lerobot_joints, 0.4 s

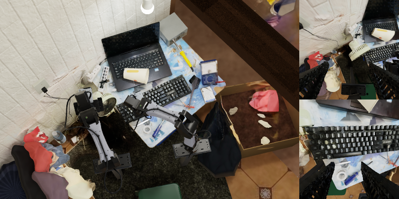R joints 50 98 75 -58 17 36, 256 4 503, 32 -7 -95, 19 -97 14, 62. L joints 13 72 95 -80 6 10, 269 275 710, 53 2 -85, 1 -100 -2, 93. Camera -355 84 2518, 31 -6 -95, -19 -98 0
{"right_j1.pos": 50.4, "right_j2.pos": 98.2, "right_j3.pos": 75.2, "right_j4.pos": -57.7, "right_j5.pos": 16.7, "right_j6.pos": 36.0, "right_grip.pos": 65, "left_j1.pos": 12.7, "left_j2.pos": 72.4, "left_j3.pos": 94.7, "left_j4.pos": -80.5, "left_j5.pos": 5.8, "left_j6.pos": 10.2, "left_grip.pos": 99}

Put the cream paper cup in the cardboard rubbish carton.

{"right_j1.pos": 43.0, "right_j2.pos": 105.9, "right_j3.pos": 91.9, "right_j4.pos": -65.1, "right_j5.pos": 12.6, "right_j6.pos": 11.5, "right_grip.pos": 66, "left_j1.pos": 12.7, "left_j2.pos": 72.4, "left_j3.pos": 94.7, "left_j4.pos": -80.5, "left_j5.pos": 5.8, "left_j6.pos": 10.2, "left_grip.pos": 100}
